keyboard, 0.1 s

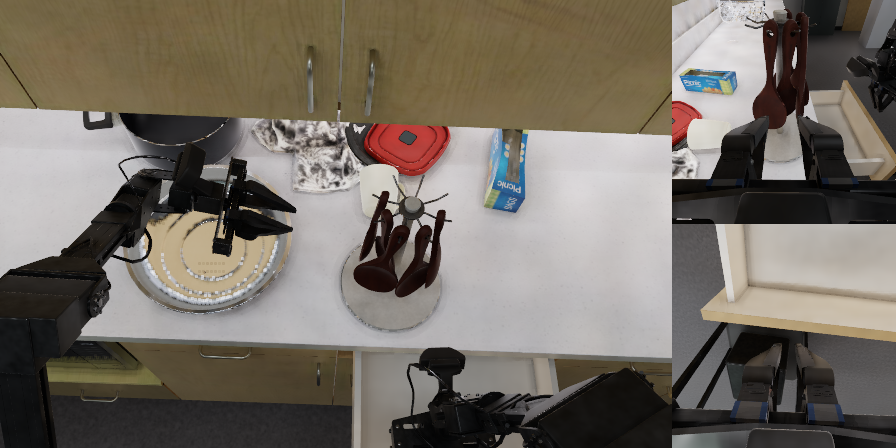R 171 972 100, -5 99 -12, 100 6 5, 12. L -58 778 418, 98 20 -9, -9 -1 -100, 29. Camera 1021, 2 88 47, 100 -2 0

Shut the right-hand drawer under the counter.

R> a4 f13 s13 i1 l1 x1 L> x1
